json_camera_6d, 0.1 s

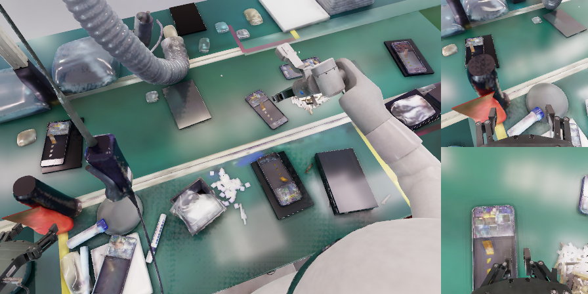R 200 -177 924, -30 -1 95, 84 -49 26, 17. L -393 177 558, 3 -46 89, 100 1 -2, 70. Camera 789, 0 -47 -89
{"right": {"position": [0.200, -0.177, 0.924], "rotation": [-0.462, -0.874, -0.153, 0.835, -0.486, 0.257], "gripper": 0.017}, "left": {"position": [-0.393, 0.177, 0.558], "rotation": [-0.002, -0.887, -0.462, 1.000, 0.010, -0.024], "gripper": 0.070}}

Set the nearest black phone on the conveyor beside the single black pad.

{"right": {"position": [0.197, -0.170, 0.940], "rotation": [-0.461, -0.874, -0.153, 0.835, -0.486, 0.257], "gripper": 0.017}, "left": {"position": [-0.393, 0.177, 0.558], "rotation": [-0.002, -0.887, -0.462, 1.000, 0.010, -0.024], "gripper": 0.070}}
